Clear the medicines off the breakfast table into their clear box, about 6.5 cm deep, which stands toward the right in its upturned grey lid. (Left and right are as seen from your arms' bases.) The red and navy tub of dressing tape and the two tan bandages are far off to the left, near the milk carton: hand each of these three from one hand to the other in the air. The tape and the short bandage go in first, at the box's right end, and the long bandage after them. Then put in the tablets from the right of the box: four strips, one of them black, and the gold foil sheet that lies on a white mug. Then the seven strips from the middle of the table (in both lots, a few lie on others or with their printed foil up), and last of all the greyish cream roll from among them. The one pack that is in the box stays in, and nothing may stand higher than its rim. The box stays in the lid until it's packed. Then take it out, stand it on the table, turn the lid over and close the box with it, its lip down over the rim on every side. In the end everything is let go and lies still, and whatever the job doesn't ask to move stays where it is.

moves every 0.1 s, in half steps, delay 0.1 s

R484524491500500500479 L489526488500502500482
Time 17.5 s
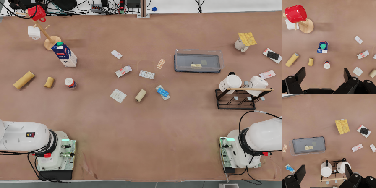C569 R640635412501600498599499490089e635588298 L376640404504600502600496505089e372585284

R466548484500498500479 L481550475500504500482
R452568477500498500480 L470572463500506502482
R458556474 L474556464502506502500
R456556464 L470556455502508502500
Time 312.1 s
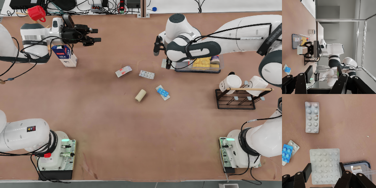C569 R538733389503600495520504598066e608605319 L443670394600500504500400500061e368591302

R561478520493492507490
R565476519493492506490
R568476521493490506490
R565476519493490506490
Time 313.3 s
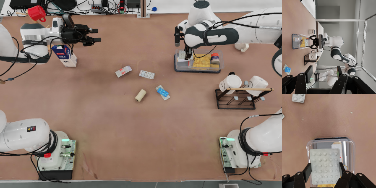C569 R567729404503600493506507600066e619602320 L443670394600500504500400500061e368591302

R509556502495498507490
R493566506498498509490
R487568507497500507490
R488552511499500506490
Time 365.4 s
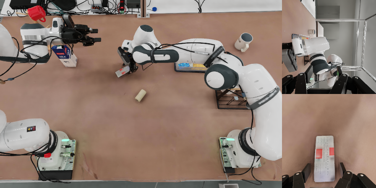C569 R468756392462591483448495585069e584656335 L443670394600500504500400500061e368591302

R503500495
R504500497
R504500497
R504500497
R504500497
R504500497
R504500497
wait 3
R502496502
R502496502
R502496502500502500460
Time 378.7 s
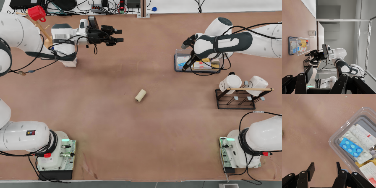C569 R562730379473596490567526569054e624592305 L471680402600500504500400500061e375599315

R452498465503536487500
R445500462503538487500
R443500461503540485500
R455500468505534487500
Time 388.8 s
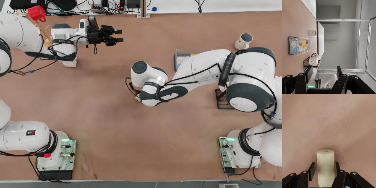C569 R493753343500600500582500443044e581615307 L471680402600500504500400500061e375599315

R502500500500500500462
R500500500500500500462
R498500500500500500462
hold
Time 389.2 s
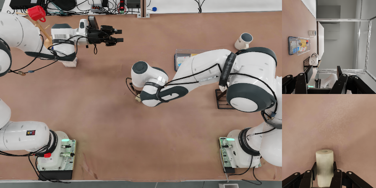C569 R494753343500600500582500443038e582614306 L471680402600500504500400500061e375599315

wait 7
R498460502
R501420504
R526398527504512501490
R552390546507520503490
R573418558507526505490
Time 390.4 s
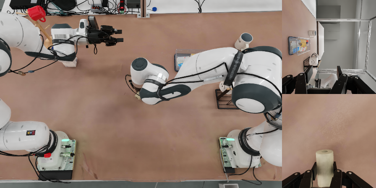C569 R494744346500600502581501441038e585611305 L471680402600500504500400500061e375599315

R588450560507528505490
R589476557507530505490
R565494540505522505490
R557498541506522507490
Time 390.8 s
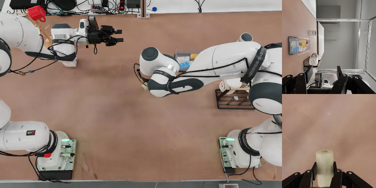C569 R506735356500600508572505430038e592603302 L471680402600500504500400500061e375599315

R556494546507522507490
R563488557510524508490
R553488548507520507490
R557486550507520507490
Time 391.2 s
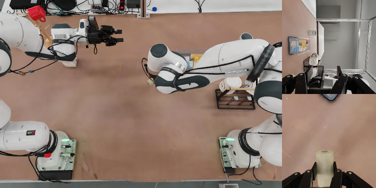C569 R513734362500599511564508423038e595601301 L471680402600500504500400500061e375599315

R559484551509522506490
R565484558512524508490
R553486548509518506490
R555486548509518506490
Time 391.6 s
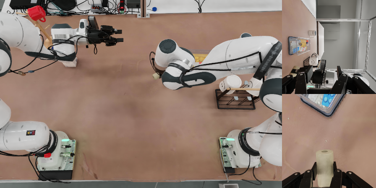C569 R523732372500599516553513416038e599598301 L471680402600500504500400500061e375599315

R558486551509520506490
R563484560512524508490
R553486550509518506490
R556486552509520506490
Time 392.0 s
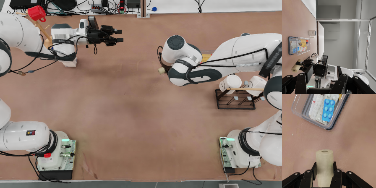C569 R532730380500598520542518411038e602596301 L471680402600500504500400500061e375599315

R558484553509520506490
R563482560511524506490
R551486549509518506490
R553486550509518506490
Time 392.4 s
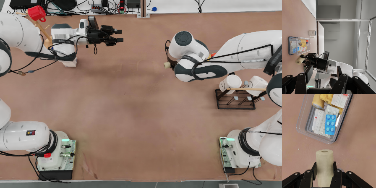C569 R541728388502597524531523408038e605595301 L471680402600500504500400500061e375599315

R556486554511520506490
R561484561511522506490
R567482566513524505490
R569482568514524507490
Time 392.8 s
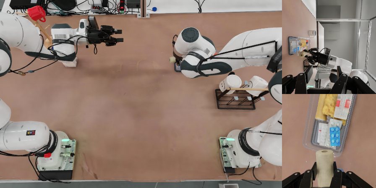C569 R550726396504596529520528406038e607595301 L471680402600500504500400500061e375599315

R554484552509518506490
R551486549509518506490
R549486549509518506490
R545492548509516506490
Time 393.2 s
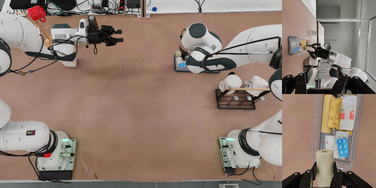C569 R560724405506594533508533406038e608595302 L471680402600500504500400500061e375599315

R542498545509514504490
R530516535507510503490
R520536529507508503490
R508556521505502503490
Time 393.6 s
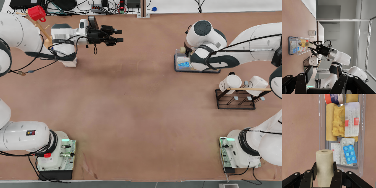C569 R566723410507593536499536407038e609595303 L471680402600500504500400500061e375599315

R502574518
R497580517
R497578517
R498558519
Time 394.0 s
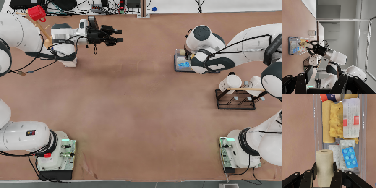C569 R567732410507593536497536407038e606598306 L471680402600500504500400500061e375599315

R496548521
R495538524
R493534526
R493528526
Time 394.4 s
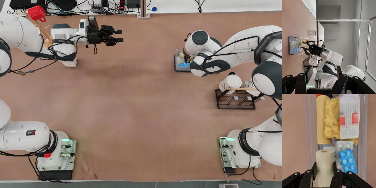C569 R567739409507593536498536407038e603601309 L471680402600500504500400500061e375599315

R492528530
R492526530
R490528533
R490530533e470532521
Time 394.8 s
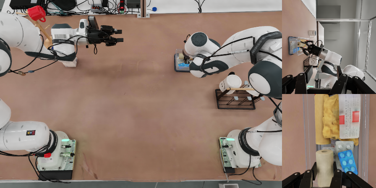C569 R567741410507593536498536407038e601602311 L471680402600500504500400500061e375599315

R490528533e469530519
R492524530
R489518525
R488514523
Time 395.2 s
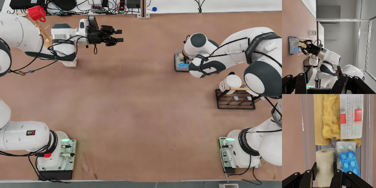C569 R568743411507593536497536407038e599604312 L471680402600500504500400500061e375599315

R488510523
R490508522
R492510520
R495510513
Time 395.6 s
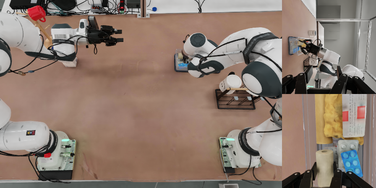C569 R567744412506593537497537407038e598605312 L471680402600500504500400500061e375599315

R497506507
hold
hold
R502496498
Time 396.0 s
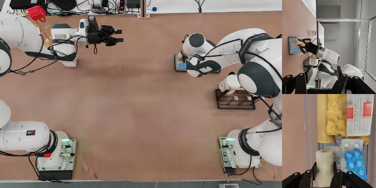C569 R566746414506593537499538407038e597607313 L471680402600500504500400500061e375599315

R501496496
R501496496
R501496496
R501496496
R501496496
R501496496
R501496496
R501496496
R501496496
R501498496
R503498495
R503500493
